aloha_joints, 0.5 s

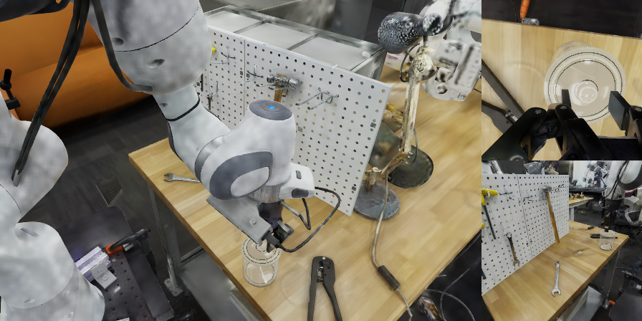R joints -49 11 35 -153 -17 162 -11, 411 -74 126, 1 1 -100, -18 98 1, 44. Camera 114 -449 756, 41 65 -64, 84 -54 0
[-0.860, 0.190, 0.611, -2.667, -0.294, 2.820, -0.189, 0.51]

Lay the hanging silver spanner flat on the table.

[-0.797, 0.020, 0.774, -2.750, -0.082, 2.829, 0.009, 0.39]
